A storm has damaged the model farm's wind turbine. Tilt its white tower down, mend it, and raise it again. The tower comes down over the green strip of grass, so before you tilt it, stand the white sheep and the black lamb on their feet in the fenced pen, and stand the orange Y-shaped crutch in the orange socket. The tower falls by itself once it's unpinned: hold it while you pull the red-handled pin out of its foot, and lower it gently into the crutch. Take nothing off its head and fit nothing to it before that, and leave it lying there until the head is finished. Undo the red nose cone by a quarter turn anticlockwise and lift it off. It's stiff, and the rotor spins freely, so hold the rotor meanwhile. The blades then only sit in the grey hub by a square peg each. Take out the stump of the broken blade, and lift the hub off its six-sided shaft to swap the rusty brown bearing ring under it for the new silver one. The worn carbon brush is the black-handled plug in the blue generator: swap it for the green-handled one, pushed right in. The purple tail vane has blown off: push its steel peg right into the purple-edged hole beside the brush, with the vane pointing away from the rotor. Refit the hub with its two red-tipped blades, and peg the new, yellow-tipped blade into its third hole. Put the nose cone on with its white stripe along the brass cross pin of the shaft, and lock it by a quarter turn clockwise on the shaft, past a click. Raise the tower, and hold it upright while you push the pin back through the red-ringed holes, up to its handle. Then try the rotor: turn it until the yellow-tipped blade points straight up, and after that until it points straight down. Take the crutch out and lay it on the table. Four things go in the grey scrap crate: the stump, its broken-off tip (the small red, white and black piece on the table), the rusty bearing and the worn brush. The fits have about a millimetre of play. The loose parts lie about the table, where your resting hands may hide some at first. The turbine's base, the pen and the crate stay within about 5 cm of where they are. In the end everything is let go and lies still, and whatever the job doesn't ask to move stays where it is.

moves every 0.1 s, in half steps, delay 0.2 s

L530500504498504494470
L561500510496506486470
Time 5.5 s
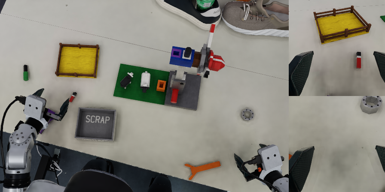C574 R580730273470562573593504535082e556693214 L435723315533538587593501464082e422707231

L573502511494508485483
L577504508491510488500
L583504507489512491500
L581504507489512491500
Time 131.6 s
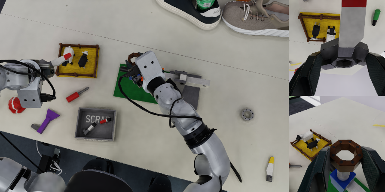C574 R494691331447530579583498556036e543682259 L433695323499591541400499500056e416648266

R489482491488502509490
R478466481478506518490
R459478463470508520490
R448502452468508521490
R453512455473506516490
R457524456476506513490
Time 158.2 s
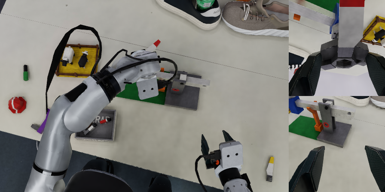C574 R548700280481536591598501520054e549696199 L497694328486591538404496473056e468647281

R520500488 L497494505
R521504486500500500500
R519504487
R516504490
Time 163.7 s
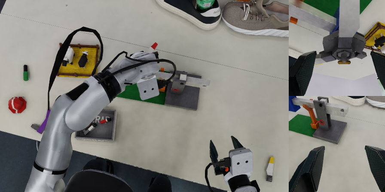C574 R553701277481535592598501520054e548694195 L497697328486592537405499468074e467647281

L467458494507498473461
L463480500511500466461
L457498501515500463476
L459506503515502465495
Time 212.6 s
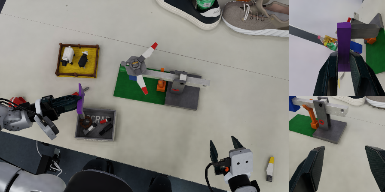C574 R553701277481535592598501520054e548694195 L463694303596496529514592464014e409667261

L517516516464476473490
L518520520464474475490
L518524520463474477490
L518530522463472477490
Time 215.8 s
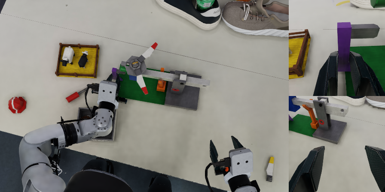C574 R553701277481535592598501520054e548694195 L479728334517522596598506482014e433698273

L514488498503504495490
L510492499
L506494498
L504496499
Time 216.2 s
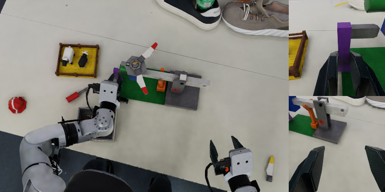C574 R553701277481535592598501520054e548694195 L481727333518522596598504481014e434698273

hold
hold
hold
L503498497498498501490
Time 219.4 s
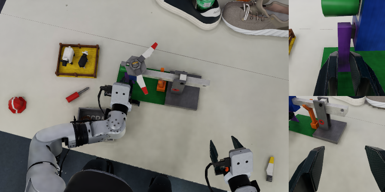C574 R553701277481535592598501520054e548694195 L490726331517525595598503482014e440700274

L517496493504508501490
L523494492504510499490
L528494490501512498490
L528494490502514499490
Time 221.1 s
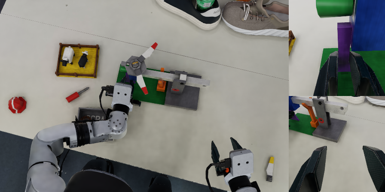C574 R555702275482537591598502519044e548693194 L490726331517524596598505482014e441700274

R566530453485522498500 L501500498500502500519
R566530453485522500500 L499500498500500500513
R566530453485522500500 L493498496
R568530453485522500500 L493494489
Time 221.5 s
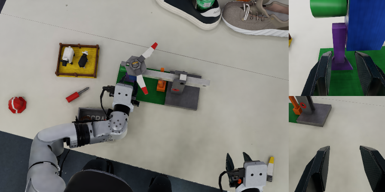C574 R565708267493546588600504506040e546691190 L492726331519524595598504479031e441700274

R567530451485520498500 L493492483
R567530451485520498500 L491486473
R567532451485522498500 L490480463
R566532451483522498500 L490476457
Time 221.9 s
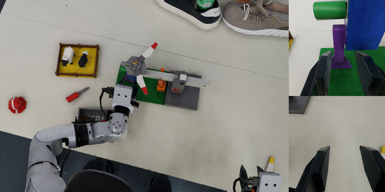C574 R576714259503554584600504494040e545689188 L491725329519524595598503480031e440700274

R565534449483520498500 L496476455504508501495
R564536447481520499500 L501478456508516500495
R564536447481520499500 L505478457511520501500
R543522466487514499500 L512476453515526500500
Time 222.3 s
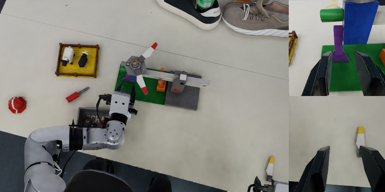C574 R587720251513562578598503481040e546688188 L490721322521523595597503478029e436699274

R520510482494506500500 L515476448518534499500
R505502495 L516476444518538497500
L520474443520540497500
L524474442520540497500
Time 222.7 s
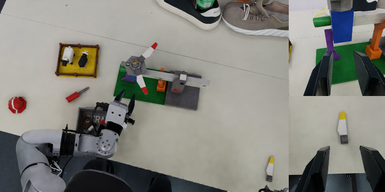C574 R594724246519567572596502474040e548687189 L492716314536515592593506463027e431697272

L521476440520540497500
L519476441518540497500
L517476440518540497500
L519478439518540497500
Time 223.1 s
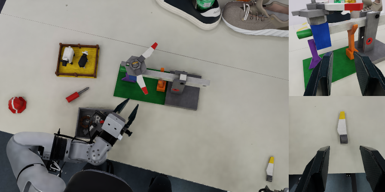C574 R594724245519567572597501474040e548687189 L496712305557504582581510443027e426695271

L519480439518540497500
L516480444516538498500
L511484449512532499500
L509486458510528499500
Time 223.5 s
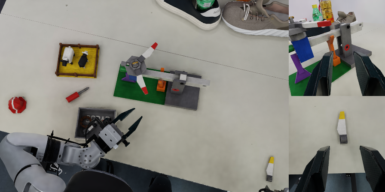C574 R594724245519567572597501474040e548687190 L499707296575495566566516426027e423692270

L507492471506518498500
L504494476504514499500
L502496479504512501500
L502496479504512501500
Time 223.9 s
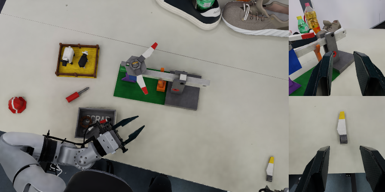C574 R594724245519567572597501474040e548687190 L502704290584490553554521419027e421690270

L502496479504512499500
L502498479504512499500
L501498479504512501500
L500500485504508501500
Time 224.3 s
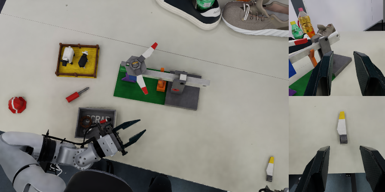C574 R594724245519567572597501474040e548687190 L503703287588488547548523415027e421690270

L497502490
L498502492
L497504495
L497506497
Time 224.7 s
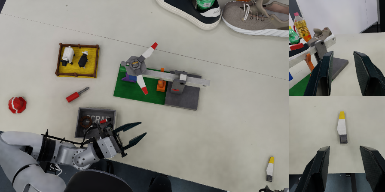C574 R594724245519567572597501474040e548687190 L503702285589486543545525414027e421689270

L497506497
L497506497
L497506497
L498504499
hold
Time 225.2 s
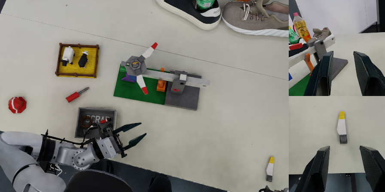C574 R594724245519567572597501474040e548687190 L503702285590486542544525414027e421689270

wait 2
R503520512502498499504
R508540523
R507554527500496500500
R504558522
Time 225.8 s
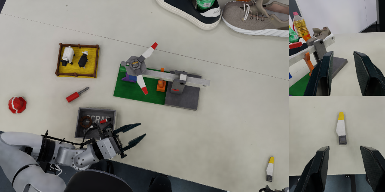C574 R595724247519566573597501474042e548688191 L503703284590487542544525414027e421689270

R502548516
R500540515
R499534513
R497532513
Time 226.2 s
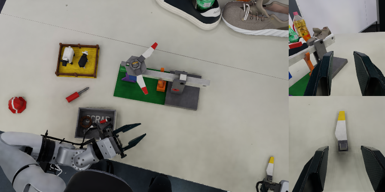C574 R596732251518566573597500475043e550692195 L503703284590487542544525414027e421689270

R496522509
R495514505
R495508503
R495504505
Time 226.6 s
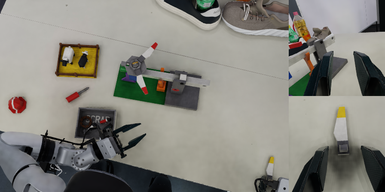C574 R597736252518566573597500475043e550693198 L503703284590487542544525414027e421689270

R495504505500498500463
R495504505501498502463
R495502503500498500478
R496502501500498500492
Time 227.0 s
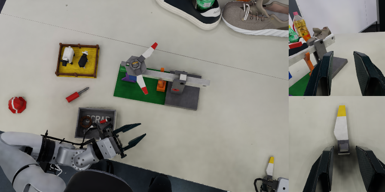C574 R597736253518566572597500475022e550694198 L503703284590487542544525414027e421689270

R496502501500498500492
R498502501500500500492
R500492500
R500480500
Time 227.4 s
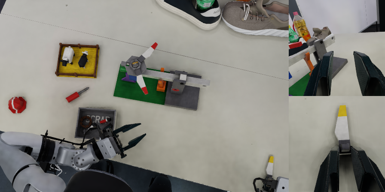C574 R596736253518566573597500476015e550693198 L503703284590487542544525414027e421689270

R499462498
R502444501
R504454507
R504472507
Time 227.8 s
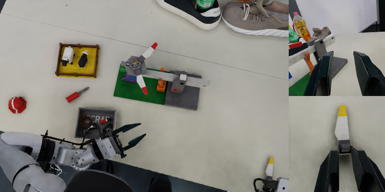C574 R596734252517568571597500476015e550692197 L503703284590487542544525414027e421689270

R503488505
R503488505
R503490503
R503490505
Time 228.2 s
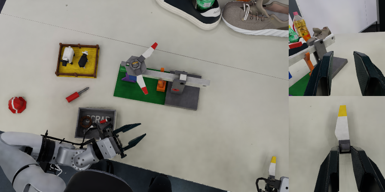C574 R596731252518568572597500476015e551691196 L503703284590487542544525414027e421689270

R503492503
R502494501
R502496501
hold
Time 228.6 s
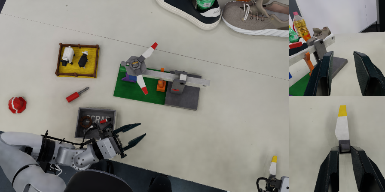C574 R596730253518567572597500476015e551690196 L503703284590487542544525414027e421689270

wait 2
R489486511501490487490 L517498510499500502500
R475472523503482472490 L534496518
R466462534504476462490 L529498517
R466460536503476458490 L513500511
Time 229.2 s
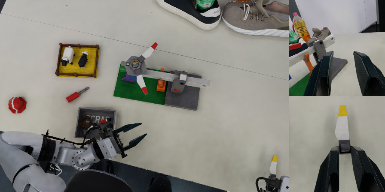C574 R595728254518566573598497479015e550690195 L504702285590487542544525414027e421690271

R468458536503476458490 L502500508
R468460534505476457490 L503496503
R467462532507476459490 L503496503
R467466530507476459490 L502496501
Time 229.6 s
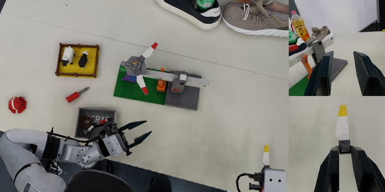C574 R589722260522559578596474493015e548690192 L507703286590488542544525414027e423690272

R465468530506476459490
R464470528506476459490
R462472529507476459490
R462474527508476461490
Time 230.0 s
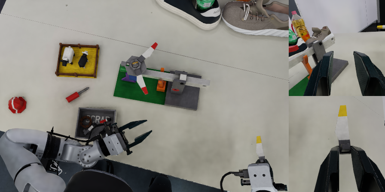C574 R584715265524550583587451504015e546690190 L507702287590488542544525414027e423690272

R461474525508474461490
R463476523508474462490
R461476523510474462490
R461478523510474462490
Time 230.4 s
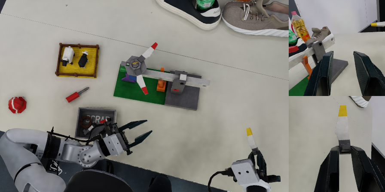C574 R578709270522540589572432513015e545689189 L507702287590488542544525414027e424690272

R460480521510474462490
R460482521508474462490
R458482522510472462490
R458482522510472462490
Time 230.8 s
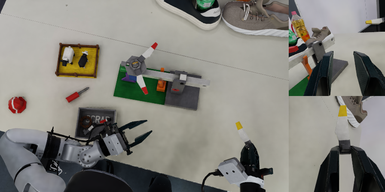C574 R572705274515529594552416518015e545689189 L507702287590488542544525414027e424690272

R460484519511472464490
R461486517509474464490
R461488515509474464490
R461488515509474464490
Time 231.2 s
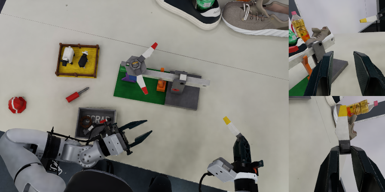C574 R566700278505520598528406518015e547689190 L507702287590488542544525414027e424690272

R461490515511472466490
R461490515511472466490
R460492513510472466490
R460492513508472467490
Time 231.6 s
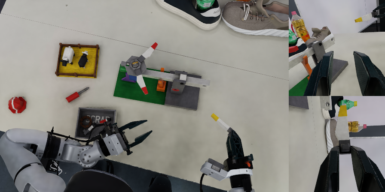C574 R559697281492514599503401514015e549689192 L507702287590488542544525414027e424690272

R460494513508472467490
R459496511510474466490
R461498510510474466490
R461498510507474465490
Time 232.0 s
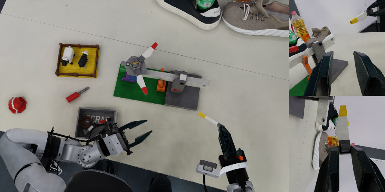C574 R552694284477511597480402506015e552688195 L507702287590488542544525414027e424690272

R459498509507472465490
R459498509507472465490
R458498507507472465490
R460500507505474465490
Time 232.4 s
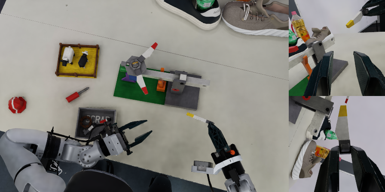C574 R544692286463513592458409496015e554686199 L507702287590488542544525414027e424690272

R458502505505474465490
R456500506505474465490
R458502505505474465490
R458504505505474465490
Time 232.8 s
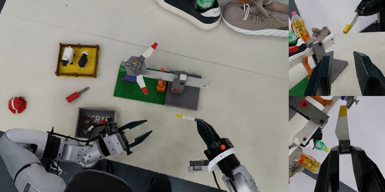C574 R537691287451519585440421484015e557684203 L507702287590488542544525414027e424690272

R457506503503474466490
R457506503503474464490
R457508501503476464490
R457508501502478462490
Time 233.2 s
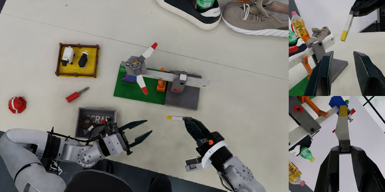C574 R530691288443529577428437470015e560680208 L507702287590488542544525414027e424690272

R461510500501480465490e508466529
R465510501500484471490
R473512501500488477490
R486508502499494488490
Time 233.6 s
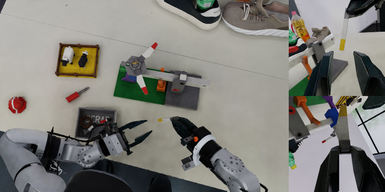C574 R522691288441542569421456458015e562674213 L507702287590488542544525414027e424690272

R490508503499496490490
R490508503499496488490
R486504504500494485490
R486508502498494486490
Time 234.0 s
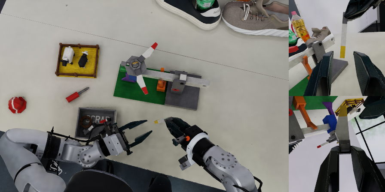C574 R518692288441547566419464454015e562671216 L507702287590488542544525414027e424690272

R486508502499494488490
R488508501498496492490
R494506502
R498504501
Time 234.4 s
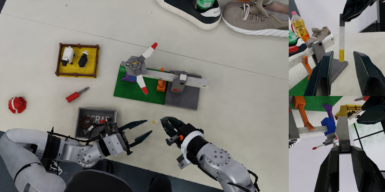C574 R516692288443553563418472450015e563670219 L507702287590488542544525414027e424690272

hold
R499498504
R500496506
R499496504
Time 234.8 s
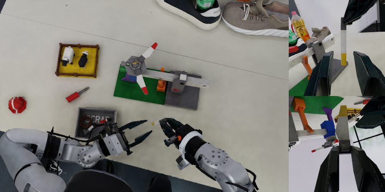C574 R515693288443554562418473449015e563670220 L507702287590488542544525414027e424690272

hold
hold
hold
hold
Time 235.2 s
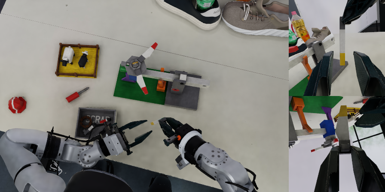C574 R515693288443554562418472449015e563670220 L507702287590488542544525414027e424690272

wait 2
L514498507499502498500
L525496514500504494500
L528496519500506494500
L519498518499504496500
L516498514
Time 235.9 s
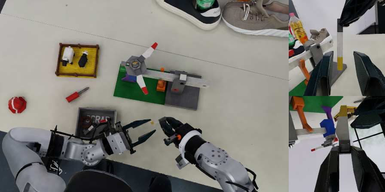C574 R515693288443553562418472449015e563670221 L510702287590486540542524413027e426691273

L514498513
L514498513
L514498513
L515498510
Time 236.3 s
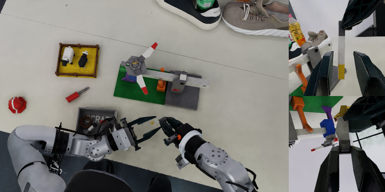C574 R515693288443553562418472449015e563670221 L513701289591485539541523412027e428692275

L511498509
L506500507
L502500506
L501498504
